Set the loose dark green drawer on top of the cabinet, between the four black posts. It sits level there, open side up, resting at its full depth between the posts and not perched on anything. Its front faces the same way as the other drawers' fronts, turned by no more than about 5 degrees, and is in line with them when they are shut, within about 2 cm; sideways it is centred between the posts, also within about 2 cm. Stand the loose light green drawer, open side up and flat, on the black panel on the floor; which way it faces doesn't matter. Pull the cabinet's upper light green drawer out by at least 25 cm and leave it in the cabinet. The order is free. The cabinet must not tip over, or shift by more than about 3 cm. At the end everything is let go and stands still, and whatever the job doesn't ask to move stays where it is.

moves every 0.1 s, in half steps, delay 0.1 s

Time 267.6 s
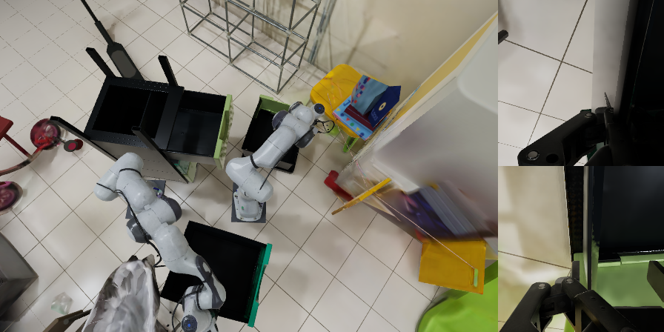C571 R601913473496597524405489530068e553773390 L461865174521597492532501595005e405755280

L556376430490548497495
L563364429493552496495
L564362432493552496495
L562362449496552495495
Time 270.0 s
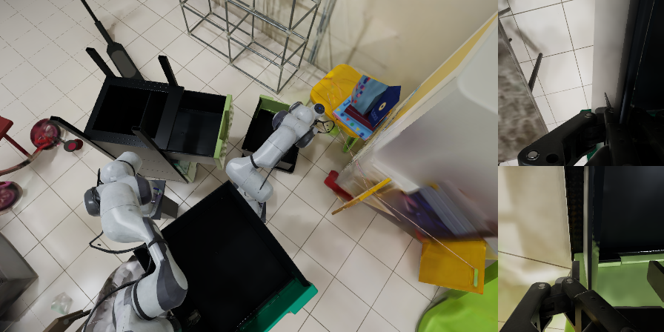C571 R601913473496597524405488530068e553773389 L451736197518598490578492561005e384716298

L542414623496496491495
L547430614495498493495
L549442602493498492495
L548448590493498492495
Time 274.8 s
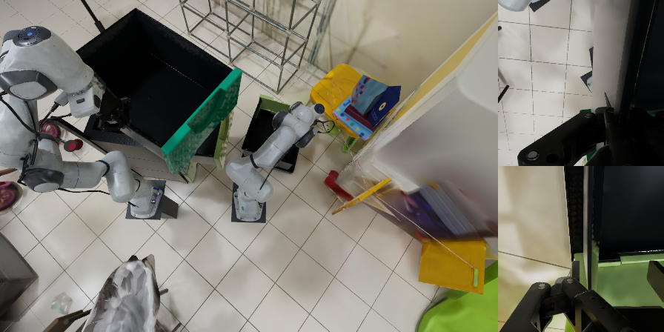C571 R601913473496597524405488530068e553773389 L398687348517598489553500585005e319704323

L476482603514478487495
L472484603514478487495
L470484602514478487495
L468486601514478487495
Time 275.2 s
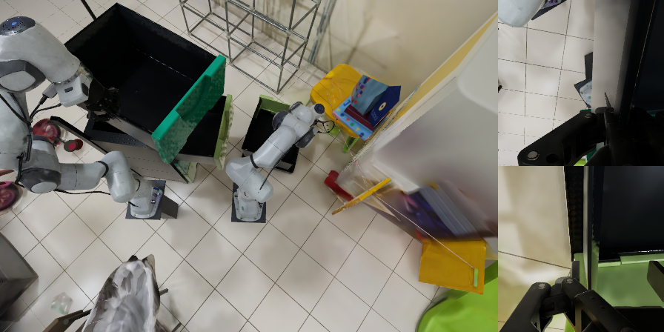C571 R601913473496597524405488530068e553773389 L387688357518598490547500588005e315706322

L467488600515478488495
L465490599515476488495e494506486
L466490597517476489495e495506484
L462494595516476490495
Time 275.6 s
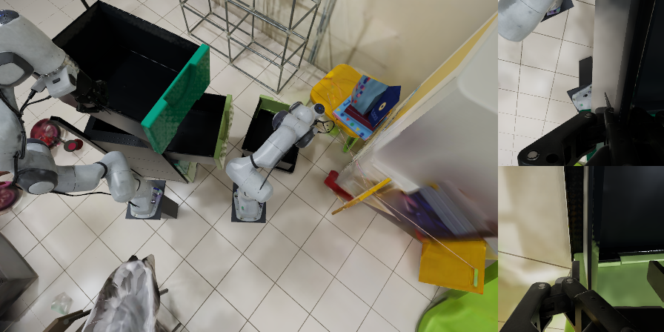C571 R601913473496597524405488530068e553773389 L376691366520598491540500592005e310709320

L460496594516476490495
L459498593516476490495
L460502592517476489495
L458506591519478489495
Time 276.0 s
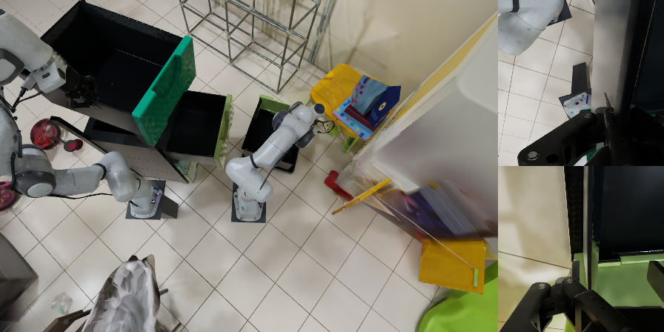C571 R601913473496597524405488530068e553773389 L364695372521598493532500595005e306712317

L460510590519478489495
L465518590521478486495
L471524586522478484495
L480524582522480484495
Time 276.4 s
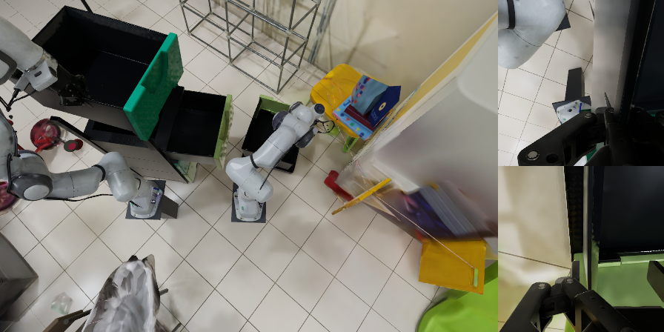C571 R601913473496597524405488530068e553773389 L353701378523597493525501597005e301716313

L489516573521482486495
L498510569521484486495
L506502566522486489495
L513494567523486490495
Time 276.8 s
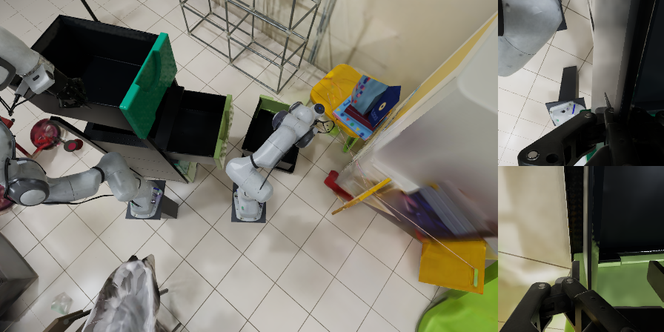C571 R601913473496597524405488530068e553773389 L347709380527596494521501598005e296721310

L515488566522488491495
L515484566522488491495
L516480565522488491495
L514478565522488491495
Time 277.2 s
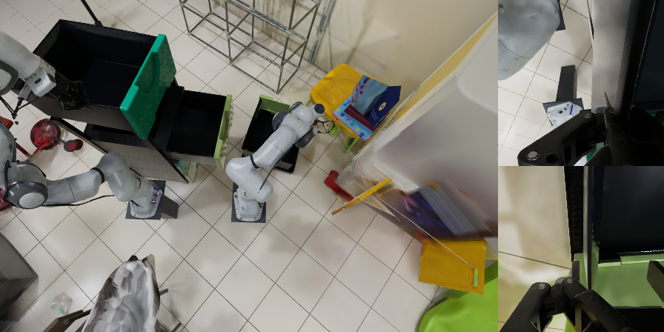C571 R601913473496597524405488530068e553773389 L346713381528596494520500598005e293724308

L514476565522488491495
L512474565522488491495
L514470564522488491495
L518466561522488491495
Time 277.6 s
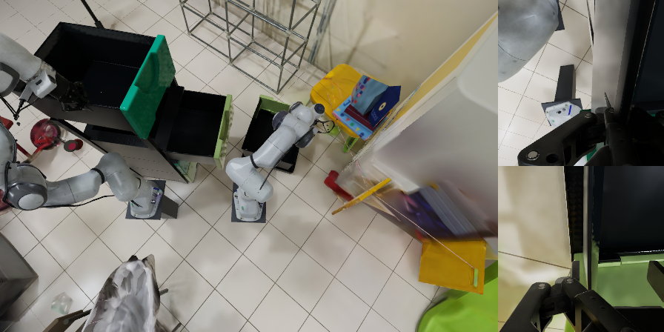C571 R601913473496597524405488530068e553773389 L345715381529595494519500598005e292726307

L521462560523490494495
L523460561523490494495
L523458561523490494495
L523458561523490494495
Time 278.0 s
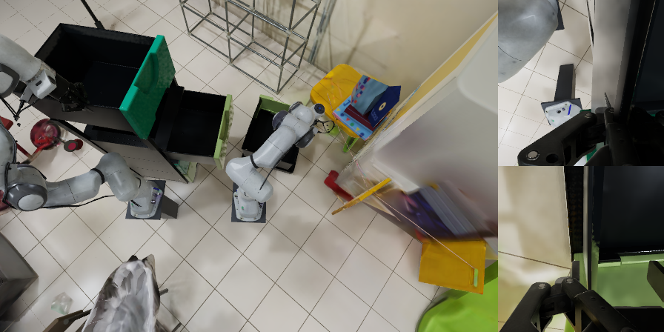C571 R601913473496597524405488530068e553773389 L344716381530595494519500598005e292727306

L523458561523490494495
L521458560523490494495
L521456560523490494495
L521456560523490494495
L521456560523490494495
L521456560523488494495
L521456560523488494495
L520458553521490495495
L519462546518492496495
L517462545516492495495
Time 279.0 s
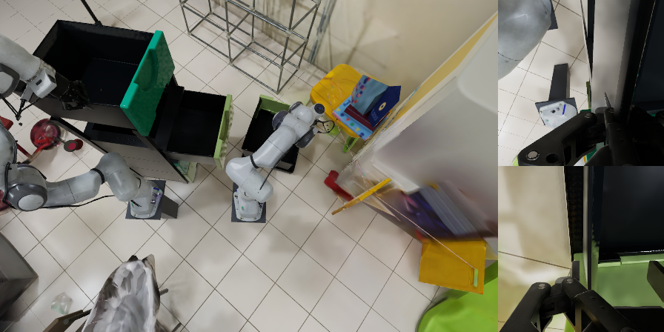C571 R601913473496597524405488530068e553773389 L345715383530595497517497598005e292726306

L517462545516492495495
L517462545516492495495
L517462545516492495495
L517462545516492495495
L516464540515492497495
L512470529510494498495
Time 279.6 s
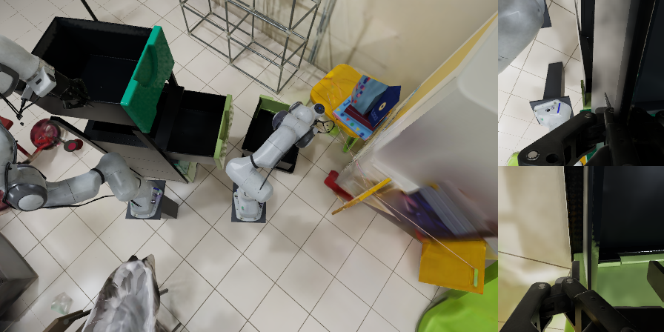C571 R601913473496597524405488530068e553773389 L346713387533595502515492598005e292726306

L509478518506496501495
L506486514
L506490514
L506490514
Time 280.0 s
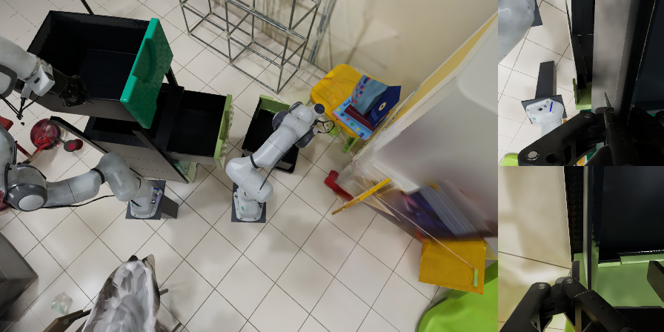C571 R601913473496597524405488530068e553773389 L346711388533594505515490598005e292726306

L507490513
L507490513
L507490513
L507490513
L507490513
L505492512
L504494509
L502496505
hold
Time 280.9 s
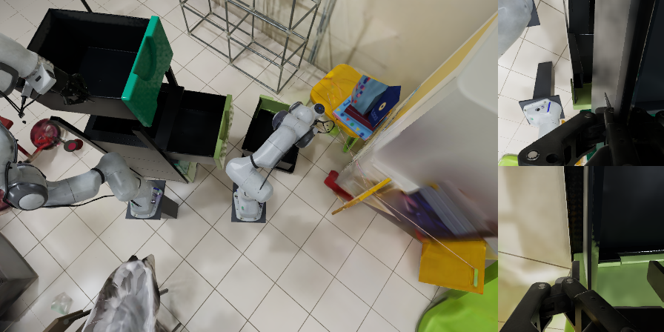C571 R601913473496597524405488530068e553773389 L347711389532595505514490598005e293725307

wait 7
L499522497
L499544497
L499572497
L500598496502502501495
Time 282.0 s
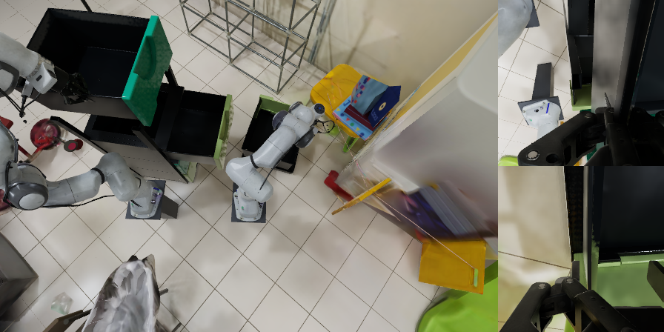C571 R601913473496597524405488530068e553773389 L347712390531595506513490599005e293726306

L500612491
L499620488502504496495
L501620485503504495495
L503618486504504493495
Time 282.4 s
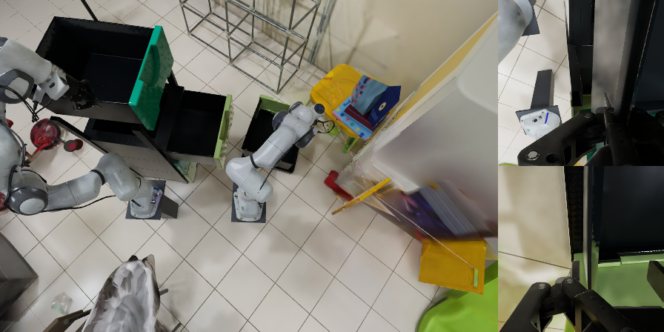C571 R601913473496597524405488530068e553773389 L347726391529596505512491599005e291731301

L503618486505504494495
L505616487505506494495
L505616487505506494495
L507614486504506493495
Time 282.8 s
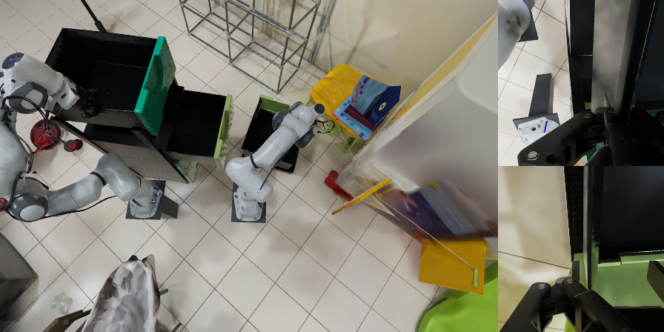C571 R601913473496597524405488530068e553773389 L346740391529596505512491599005e287739296

L509614487504504493495
L510612485504504493495e487580451
L510612485505504494495e496576446
L509612487505504496495
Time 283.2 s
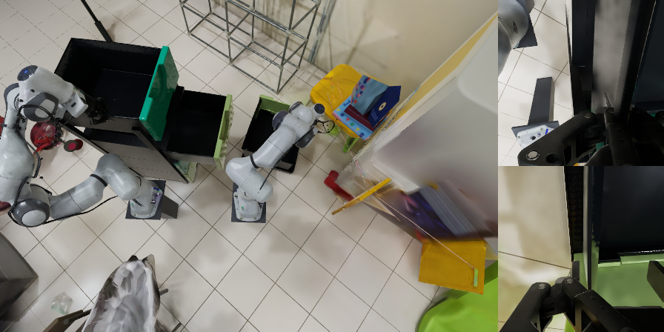C571 R601913473496597524405488530068e553773389 L345755391530595504513491599005e286746291

L506608488505504496495
L508602488505502496495
L512590490505502496495e514554451
L514580489504502493495e518544451
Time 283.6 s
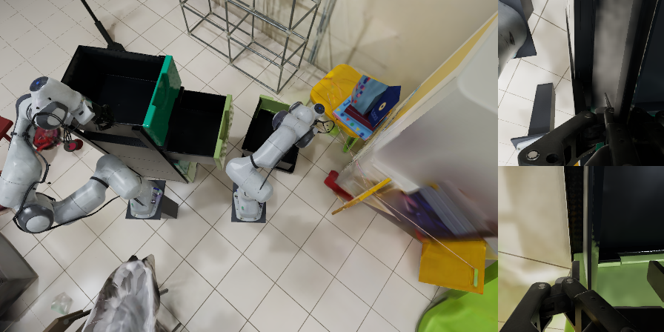C571 R601913473496597524405488530068e553773389 L344767390529596505514491599005e288751285

L514566491503500495495
L512558490
L514542491
L517528493503502495495e506526480
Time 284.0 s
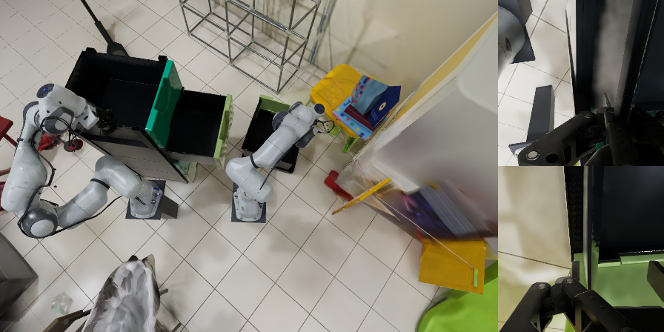C571 R601913473496597524405488530068e553773389 L343774390529595505513490599005e290753281

L518520491503502495540e506518483
L519516489503502495540
L519514489502502496540
L517522475495504497534
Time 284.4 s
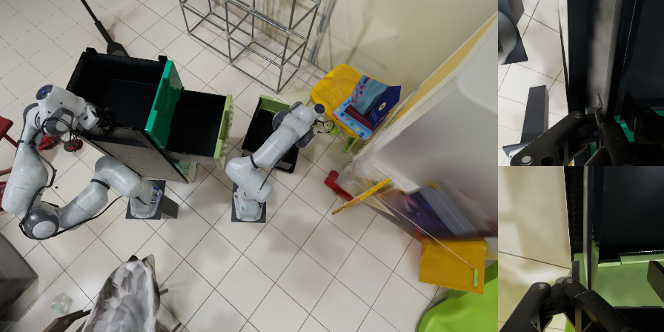C571 R601913473496597524405488530068e553773389 L343773393531595511512485598032e292753279

L517506466494504499524
L517488462496506498511
L518448456502506496509e515500483
L521416450503506495506e519494485
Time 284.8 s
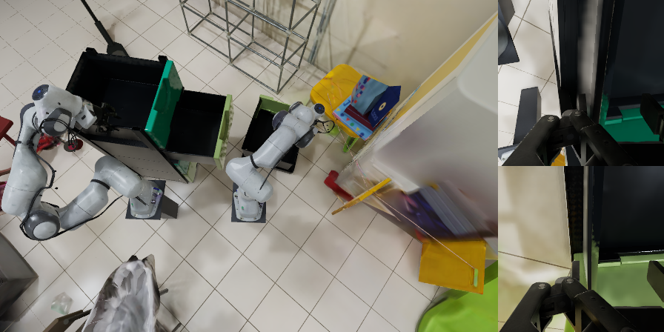C571 R601913473496597524405488530068e553773389 L342767394530594516511480597056e293752278

L519400445503506495512
L513398444502506496506
L513422448497508496508
L515448454493508496500
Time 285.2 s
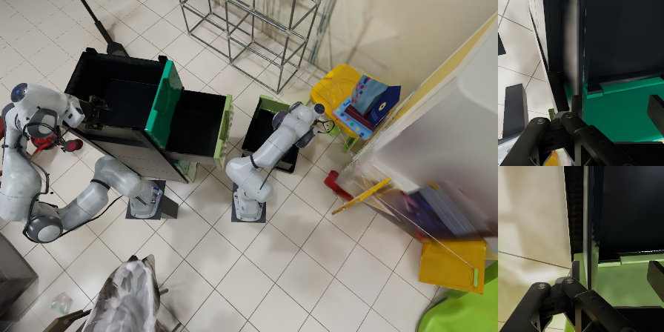C571 R601913473496597524405488530068e553773389 L342746391532591528510468594068e295751277

L519488463486508497500e511478501
L521516468480508499500e507480504
L524534472478508500500
L521542473477508502500
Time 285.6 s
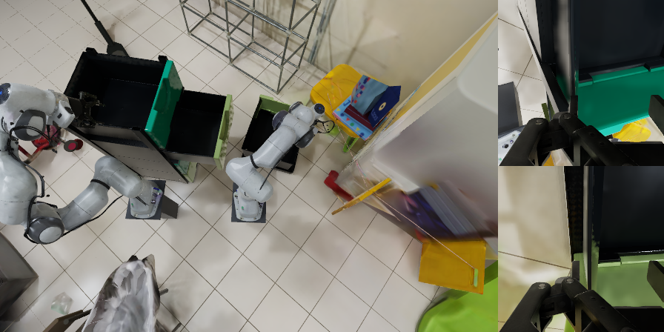C571 R601913473496597524405488530068e553773389 L342739390533589531510464593070e295750277

L522542471478508500500
L520540470478508500500
L520540470478508500500
L520540470478508500500
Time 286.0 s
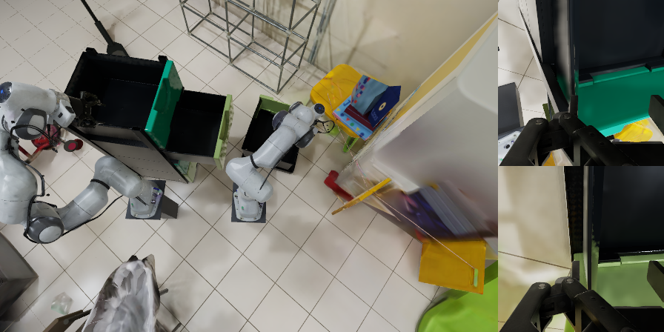C571 R601913473496597524405488530068e553773389 L342739390533590530511465593070e296749277

L520540470478506500500
L520540470478506500500
L520540470478506500500
L520540470478506500500
L518540469478506500500
L516534477482504500500
L512526486489502499500
L508522488492502498500
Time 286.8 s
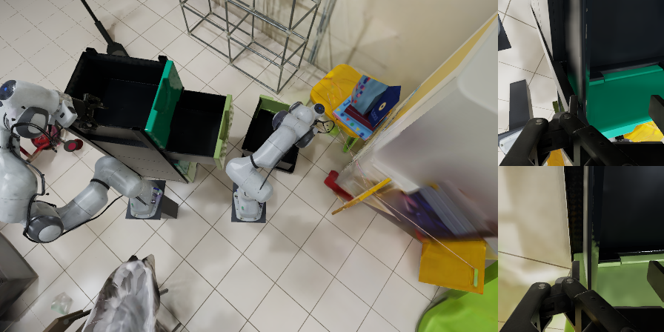C571 R601913473496597524405488530068e553773389 L344742388533591524513470595070e296748278

L506520488492502498500
L505520489492502498500
L505520489492502498500
L505520489494502499500
L505520489495502497500
L505520489495502497500
L505520489495502497500
L505520489495502497500
L505520489495502497500
L505518491495502497500
L504516493
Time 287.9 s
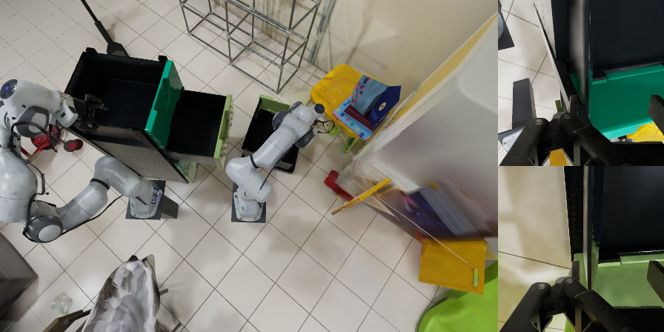C571 R601913473496597524405488530068e553773389 L344743387533592522514472595070e296748278

L503510495
L503506495
L503504495
L500504496
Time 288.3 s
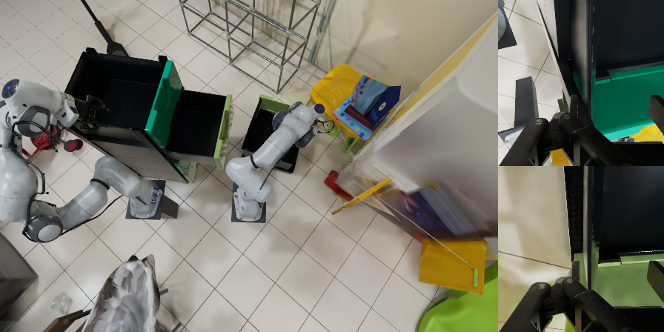C571 R601913473496597524405488530068e553773389 L345744387534592520514474595070e296748278

L500504496
L500502496
L500502496
hold
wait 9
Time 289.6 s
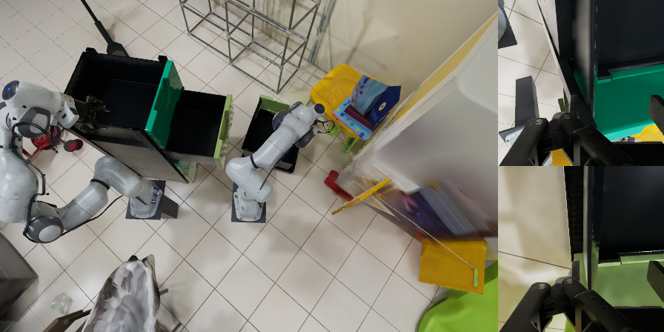C571 R601913473496597524405488530068e553773389 L345744386534592521514473595070e296749277

hold
hold
hold
hold
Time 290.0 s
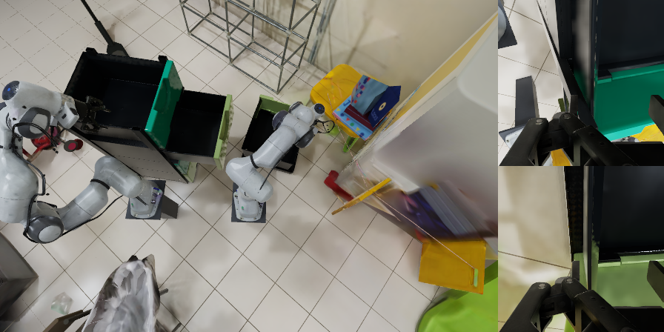C571 R601913473496597524405488530068e553773389 L345744386534592521514473595070e296749277

hold
hold
hold
hold
